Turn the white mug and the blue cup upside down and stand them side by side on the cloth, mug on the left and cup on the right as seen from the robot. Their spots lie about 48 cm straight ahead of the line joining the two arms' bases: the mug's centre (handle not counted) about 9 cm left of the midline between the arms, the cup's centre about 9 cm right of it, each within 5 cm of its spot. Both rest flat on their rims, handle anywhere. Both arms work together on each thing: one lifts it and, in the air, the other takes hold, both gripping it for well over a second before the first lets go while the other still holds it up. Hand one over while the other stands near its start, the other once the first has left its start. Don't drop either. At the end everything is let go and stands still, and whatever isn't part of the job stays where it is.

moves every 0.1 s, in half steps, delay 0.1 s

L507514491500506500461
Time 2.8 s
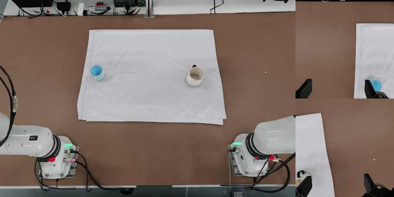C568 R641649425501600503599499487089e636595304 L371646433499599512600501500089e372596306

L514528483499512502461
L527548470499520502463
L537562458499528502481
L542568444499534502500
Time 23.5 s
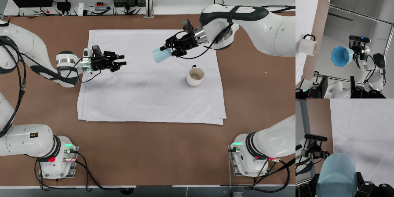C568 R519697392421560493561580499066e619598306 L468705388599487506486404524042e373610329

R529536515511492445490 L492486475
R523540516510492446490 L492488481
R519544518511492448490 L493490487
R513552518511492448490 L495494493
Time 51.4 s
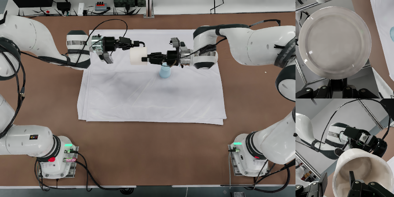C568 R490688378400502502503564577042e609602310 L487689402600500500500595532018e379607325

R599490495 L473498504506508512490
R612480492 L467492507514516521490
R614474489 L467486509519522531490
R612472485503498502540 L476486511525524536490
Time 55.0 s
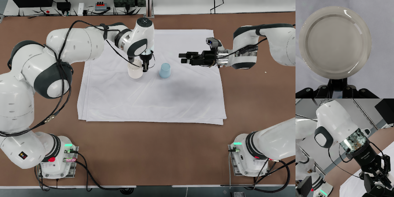C568 R535687378400502502503563577089e626595301 L495740394500600496502504600018e415621323

R498500506 L516528512507508501490
R499498504 L516526512507508501490
L517520514508508499490
L516520512507508501490
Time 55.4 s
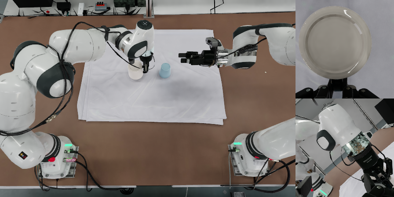C568 R534687378400502502503563577089e625595302 L495743394500600496502504600018e415622324

L516520512507508501490
L516520512507508501490
L514520514510508500490
L516518515510508500490
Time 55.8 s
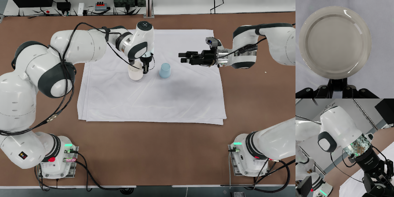C568 R534687378400502502503563577089e625595302 L495745394500600496502504600018e416623324

L516518512507508501490
L515516510507506501490
L514516511507506501490
L516514512507506501490
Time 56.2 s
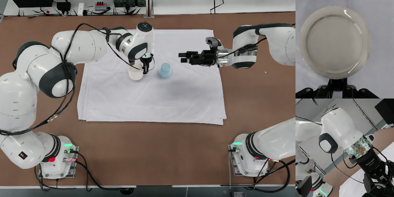C568 R534687378400502502503563577089e625595302 L495746394500600496502504600018e416624325

L516514512507506501490
L517512511507506501490
L517512511508508499490
L518510512508508499490
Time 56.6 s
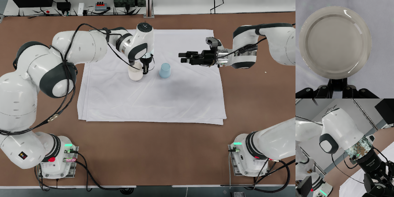C568 R534687378400502502503563577089e625595302 L495747394499600496502504600018e416624325

L517510511507508501490
L514510511507506501490
L514510511507506501490
L512508510506506499490
